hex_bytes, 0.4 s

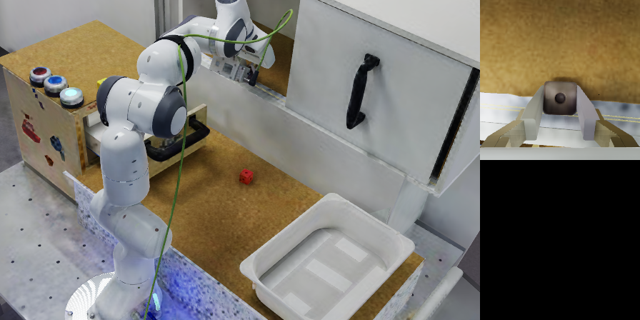R 87 1006 1627, 25 91 34, 81 0 -59, 36. Camera 1279, 3 65 76, 100 -5 0

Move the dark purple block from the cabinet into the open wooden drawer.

64464D6A58847EC6E2FFF
